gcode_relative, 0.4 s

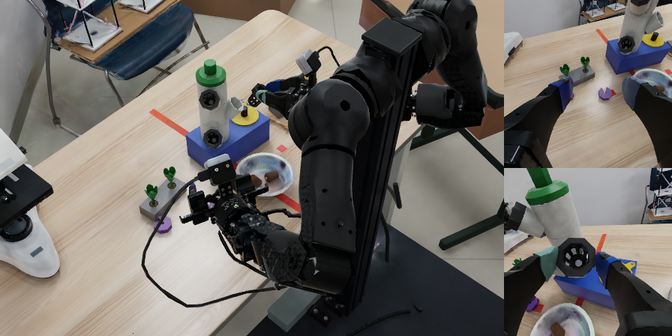R 307 -63 202, 92 36 -14, 32 -92 -24, 40. L 213 204 210, 88 -36 -31, -38 -92 0, 52. Camera -372 735 1126, 45 -50 -74, -74 -67 0

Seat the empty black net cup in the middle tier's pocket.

T1 G91 G1 X5.3 Y7.3 Z11.9 A3.6 B-2.1 C-3.5 S0.0
T2 G91 G1 X0.0 Y0.0 Z0.0 A0.0 B0.0 C0.0 S52.3
